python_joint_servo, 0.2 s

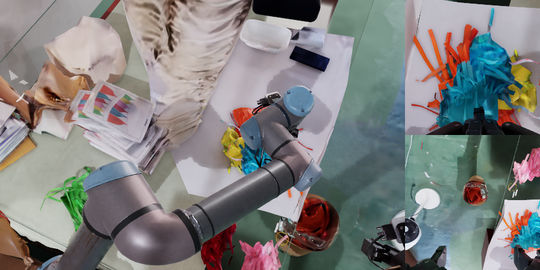R joints 44 -127 110 -94 -70 -41, 373 -344 425, 50 -2 -87, 1 100 -1, 88. L joints 52 -53 65 -106 -80 -43, 709 -50 169, 18 9 -98, -10 99 8, 0. Camera 87 -8 1255, 45 14 -88, 30 -95 0
right.servo_j([0.769, -2.222, 1.914, -1.646, -1.220, -0.719])
right.gripper.move(0.088)
left.servo_j([0.906, -0.925, 1.135, -1.857, -1.388, -0.742])
left.gripper.move(0.000)

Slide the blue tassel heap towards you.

left.servo_j([0.987, -0.730, 0.903, -1.909, -1.420, -0.577])
